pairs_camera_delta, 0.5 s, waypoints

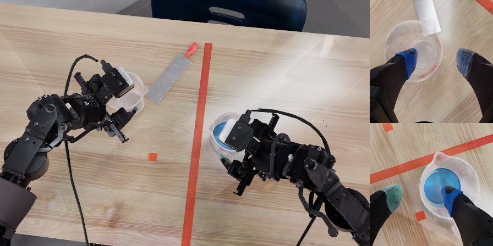R 90 47 662, -53 -12 84, 47 -87 17, 46. L -124 -49 692, 46 -20 86, 60 79 -14, 46. Camera 763, 0 -31 -95

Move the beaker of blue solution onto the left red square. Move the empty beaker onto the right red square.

R: position x=-4 y=+3 z=+17 rotation rx=+0.0 ry=-0.2 rz=-0.2 grip=-2 | L: position x=+3 y=+3 z=+18 rotation rx=+0.2 ry=+0.0 rz=-0.1 grip=-1
